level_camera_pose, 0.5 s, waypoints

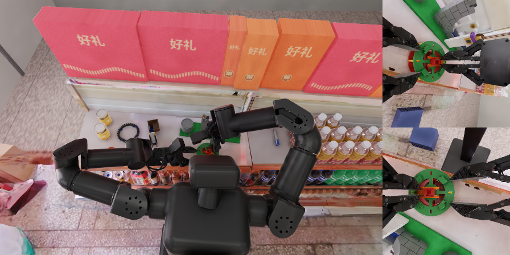R 128 1037 510, 2 100 1, -33 0 95, 9. L 37 1052 477, 77 58 28, 33 1 -94, 50. Camera 1088, 1 85 53, 100 -1 0
R532759377502600501467500595009 L509763369577558528533501406050

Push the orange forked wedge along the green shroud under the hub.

R531759377503600501468500595000 L509763369577558528533501406051
